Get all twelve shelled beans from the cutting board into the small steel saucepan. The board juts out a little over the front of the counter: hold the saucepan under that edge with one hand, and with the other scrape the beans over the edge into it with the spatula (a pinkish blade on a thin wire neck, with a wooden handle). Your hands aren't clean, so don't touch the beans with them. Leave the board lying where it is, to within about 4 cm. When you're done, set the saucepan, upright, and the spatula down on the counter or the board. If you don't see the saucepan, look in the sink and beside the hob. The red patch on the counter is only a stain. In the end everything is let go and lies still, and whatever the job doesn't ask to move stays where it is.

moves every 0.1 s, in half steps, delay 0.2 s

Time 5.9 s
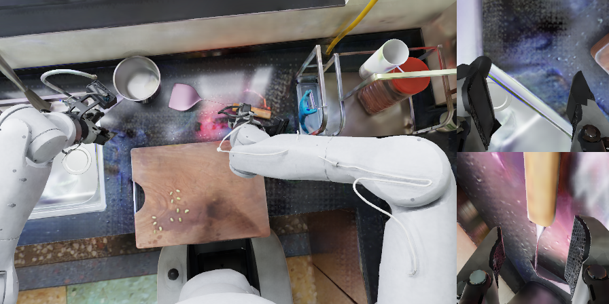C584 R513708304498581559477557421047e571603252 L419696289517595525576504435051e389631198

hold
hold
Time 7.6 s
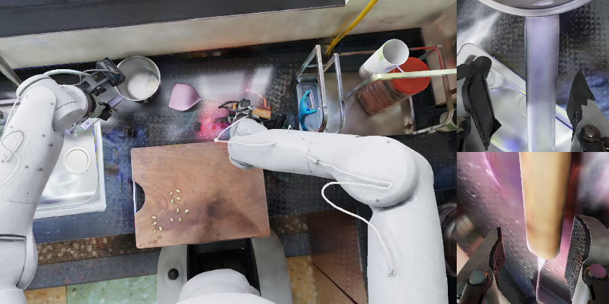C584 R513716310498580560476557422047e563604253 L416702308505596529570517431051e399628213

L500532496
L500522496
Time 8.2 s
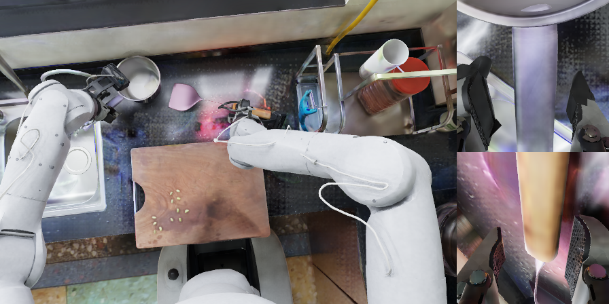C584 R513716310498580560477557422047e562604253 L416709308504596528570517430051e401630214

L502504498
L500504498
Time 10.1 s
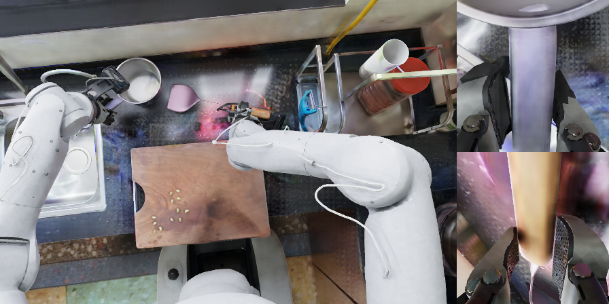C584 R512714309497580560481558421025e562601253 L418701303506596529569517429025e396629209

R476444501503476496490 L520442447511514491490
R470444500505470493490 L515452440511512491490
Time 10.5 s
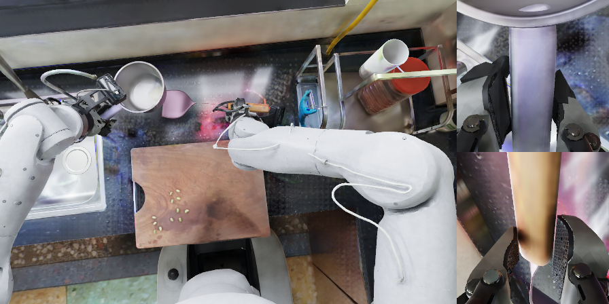C584 R508705308490581558496558419025e564593253 L423690293516593534564517425025e385626197

R460456499505466491490 L497490388507516493490
R457460497507466493490 L491500376505516493490
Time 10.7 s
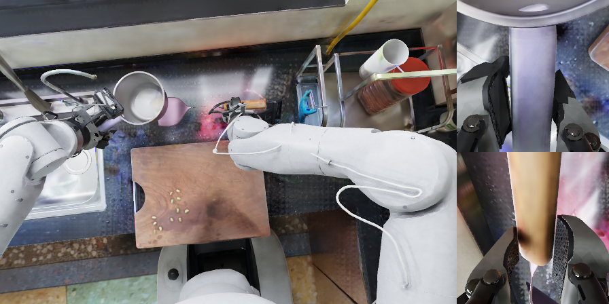C584 R504700307484581557508558419025e563589253 L423687283520591536560518422025e380623188

R457464495507466493490 L484508371502514496490e456416399
R459468495505466491490 L482512371500514498490e466396416
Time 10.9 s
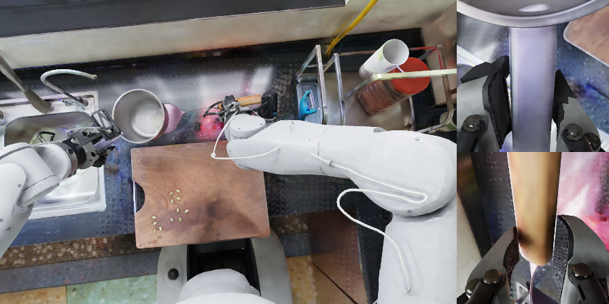C584 R500697306479580556520560422025e562586253 L423687271525589537556518419025e374616177

R459472495505466491490 L484516371500514498490
R459472495507468493490 L484520369500514498490
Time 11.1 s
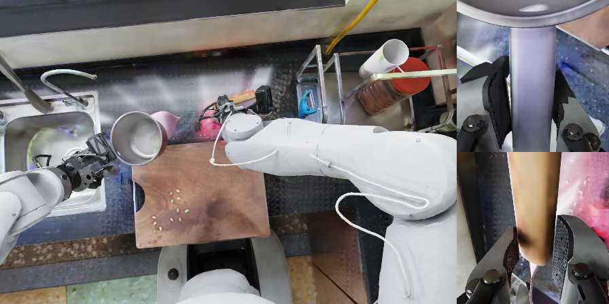C584 R496695305475580554531560426025e560583253 L422688258529588537552518417025e370605169

R459476495507468493490 L488524366498514498490
R459478493507466493490 L490524364498514500490
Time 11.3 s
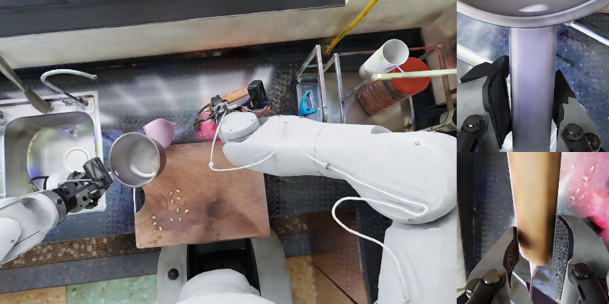C584 R492692305471580553541560431025e558580252 L421690246532587537549518415025e369592164

R461478495507466493490 L494522364498512498490
R463478496509468493490 L500522363498512498490
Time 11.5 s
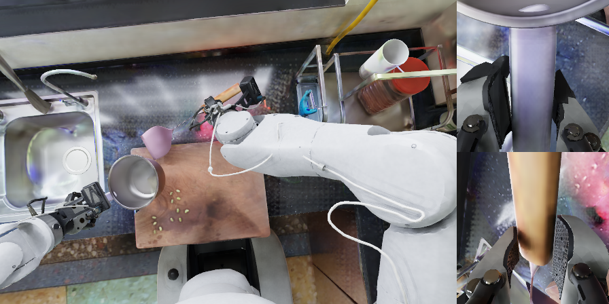C584 R488691303467580550551560438025e556579252 L419692233534587536545519413025e369580163

R466480498509468493490 L500520365498510498490
R465480496509468493490 L502516363496510497490
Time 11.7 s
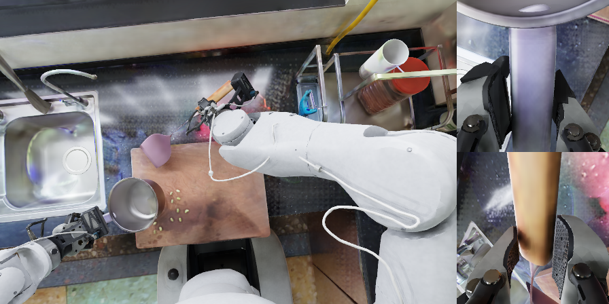C584 R485689302463580548560560447025e554577251 L419694220535587535541519411025e371572164

R466478498509468493490 L500514363496508498490
R466480498509466495490 L498514365498508498490
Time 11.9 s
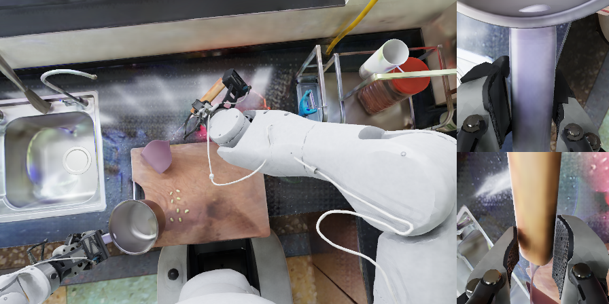C584 R482688301460580545567559456025e552575250 L419696206538586533538519409025e372568165

R468478500509466495490 L501520373496504500490
R468478498509468495490 L500528383495500505490
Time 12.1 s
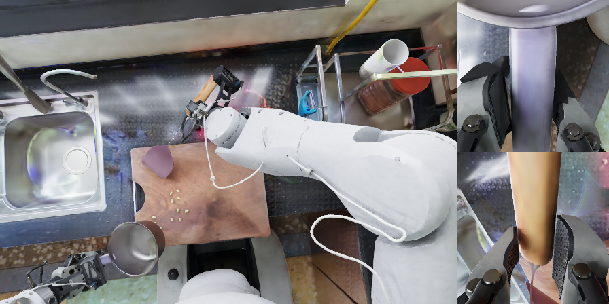C584 R478687300456580542574559466025e550574250 L419697193539586533535519408025e372566167

R468478498511468495490 L509538404495498505490
R468480498512468497490 L510544418495494507490
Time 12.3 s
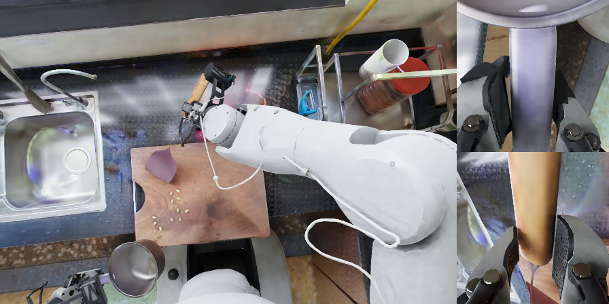C584 R475685299453579538578558477025e548573249 L418700182537587532534519408025e371569167

R468478500510466497490e494498499 L515554440495490509490
R468478500510466497490e496500498 L522562449493488511490
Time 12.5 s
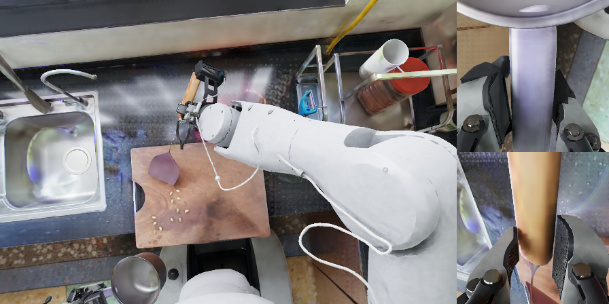C584 R472684299450579535581557488025e546572249 L419705174534589531535519408025e370575165

R468480500510470499490 L529572470493484513490
R469484498510468499490 L536582478492480515490
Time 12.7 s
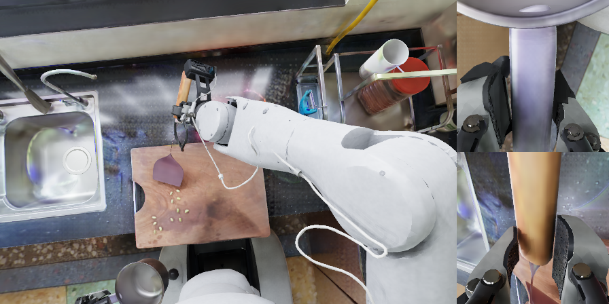C584 R469682298447579531583555501025e545572248 L420712168528591530538518409025e369583162

R473488497508470497490 L537576493493480513490
R478488503508476499490 L537566504493482511490
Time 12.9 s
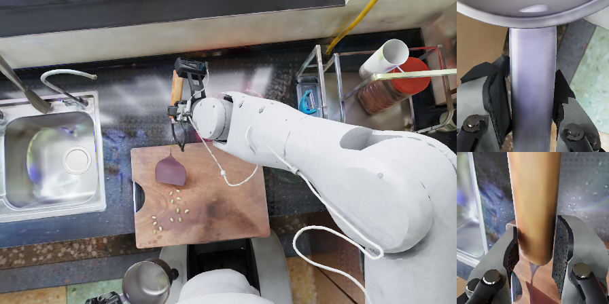C584 R466681297444579527583555512025e544572248 L422721165519594528544518412025e369593159

R482492500506482499490 L526548513497486508490
R486496500504488500490 L520532516498490504490
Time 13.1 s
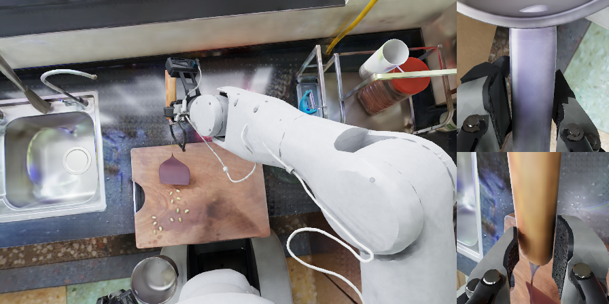C584 R464680297443578523582553521025e543572248 L425728164513596526549517414025e371602155

R490496501502492502490e507508505 L509516511
R494496501e511506505 L503504510
